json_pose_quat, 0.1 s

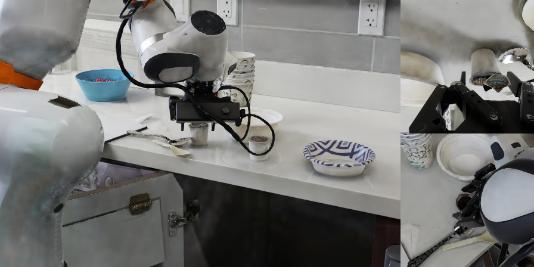R 710 143 40, 49 35 -80, -56 83 2, 68. Camera -520 -567 491, 82 47 -31, 50 -87 0
{"arm": {"position": [0.710, 0.143, 0.040], "rotation": [0.299, -0.272, 0.909, 0.102], "gripper": 0.068}}

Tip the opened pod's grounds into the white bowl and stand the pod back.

{"arm": {"position": [0.712, 0.142, 0.040], "rotation": [0.303, -0.270, 0.910, 0.090]}}
